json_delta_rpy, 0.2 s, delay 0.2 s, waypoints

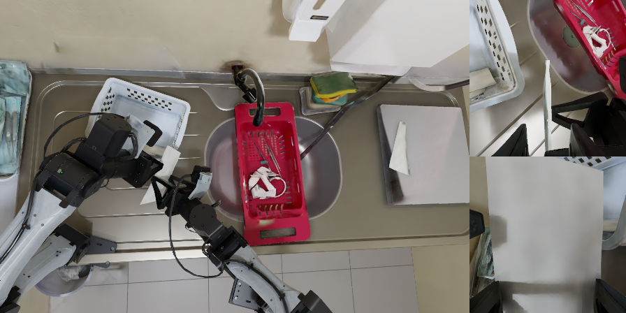R 223 101 141, 48 81 -34, 32 -52 -79, 64. L 249 136 202, 34 -51 -79, -30 -86 42, 31. Camera 134 49 979, 23 -12 -97, 27 -94 18

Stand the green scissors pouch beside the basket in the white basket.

{"right": {"position": {"x": 0.3, "y": -0.2, "z": 0.0}, "rotation": {"roll": -0.1, "pitch": 0.5, "yaw": -0.6}, "grip": 0.59}, "left": {"position": {"x": 13.3, "y": -12.2, "z": -21.2}, "rotation": {"roll": 0.5, "pitch": 0.3, "yaw": 0.4}, "grip": 0.33}}
